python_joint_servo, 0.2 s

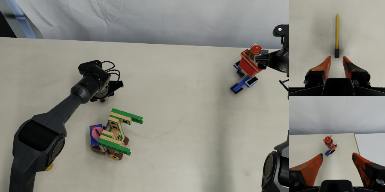R joints -21 111 -104 -2 53 -10, 494 -427 273, 59 -17 -79, -11 -98 13, 91. L joints -27 130 -100 11 56 -50, 462 140 55, 24 10 -97, 36 -93 -1, 36. Camera -17 -42 989, 46 2 -89, 4 -100 0
right.servo_j([-0.367, 1.937, -1.821, -0.039, 0.917, -0.174])
right.gripper.move(0.091)
left.servo_j([-0.470, 2.265, -1.753, 0.186, 0.983, -0.875])
left.gripper.move(0.036)

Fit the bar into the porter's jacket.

right.servo_j([-0.261, 1.899, -1.769, -0.267, 0.865, 0.236])
right.gripper.move(0.092)
left.gripper.move(0.035)
